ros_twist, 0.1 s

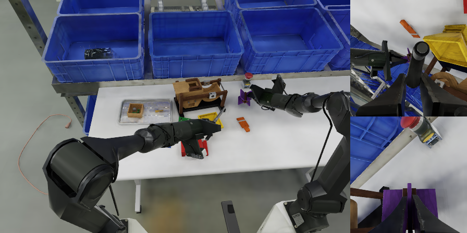R 467 -273 79, 79 30 -54, -20 -70 -68, 4. L 273 -39 152, 44 -74 -51, 49 67 -55, 15. Camera -137 126 733, 62 -7 -78, -11 -99 0

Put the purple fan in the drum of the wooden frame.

right_twist: {linear: {x: 0.006, y: 0.047, z: 0.245}, angular: {x: -0.64, y: -0.45, z: 0.01}}
right_gripper: {position: 0.000}
left_twist: {linear: {x: 0.000, y: 0.000, z: 0.000}, angular: {x: 0.00, y: 0.00, z: 0.00}}
left_gripper: {position: 0.003}
